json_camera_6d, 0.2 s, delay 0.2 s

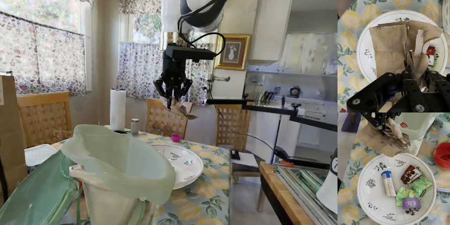R 13 -24 585, -2 97 25, -90 9 -43, 19. Camera 408, 8 -97 -21
{"arm": {"position": [0.013, -0.024, 0.585], "rotation": [0.438, 0.231, -0.869, -0.899, 0.092, -0.429], "gripper": 0.019}}

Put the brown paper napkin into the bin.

{"arm": {"position": [-0.013, -0.072, 0.509], "rotation": [0.475, 0.217, -0.853, -0.880, 0.081, -0.469], "gripper": 0.000}}
